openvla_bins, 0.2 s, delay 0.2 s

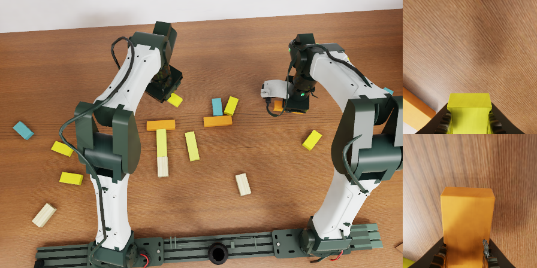R 270 -85 812, 5 35 93, 17 -92 34, 28. L -104 -122 814, 4 29 96, 58 -78 21, 28. Camera 787, -1 -33 -94

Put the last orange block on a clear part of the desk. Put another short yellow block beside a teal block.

127 133 139 124 125 128 0 147 130 136 127 133 147 0
